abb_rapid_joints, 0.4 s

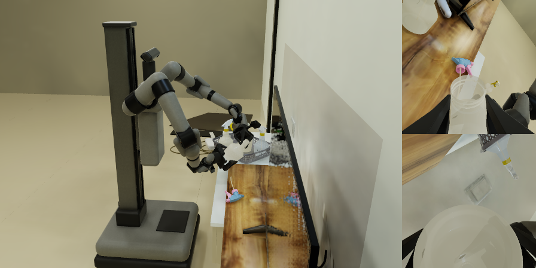R joints -38 17 -107 -80 -103 55 -16, 423 116 118, 74 66 -12, -52 68 52, 89. L joints -39 56 -52 -92 67 26 -55, 485 102 188, 4 -93 -37, -70 -29 65, 34. Torso joints 338. Base. Camera 455 -1679 892, -10 93 -34, 99 11 0
T_ROB_R: MoveAbsJ [-38.4,17.3,-106.5,-80.1,-103.5,55.5,-16.3], vmax, fine, tool0;
T_ROB_R: g_MoveTo 89.0;
T_ROB_L: MoveAbsJ [-38.7,56.0,-51.5,-91.9,66.8,26.0,-54.8], vmax, fine, tool0;
T_ROB_L: g_MoveTo 34.3;
Set_torso [337.7];
Set_base [0.0,0.0,0.0];

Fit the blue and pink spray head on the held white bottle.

T_ROB_R: MoveAbsJ [-40.0,22.8,-112.3,-86.6,-107.9,60.4,-19.2], vmax, fine, tool0;
T_ROB_R: g_MoveTo 90.0;
T_ROB_L: MoveAbsJ [-38.7,56.0,-51.5,-91.9,67.0,26.2,-55.0], vmax, fine, tool0;
T_ROB_L: g_MoveTo 0.0;
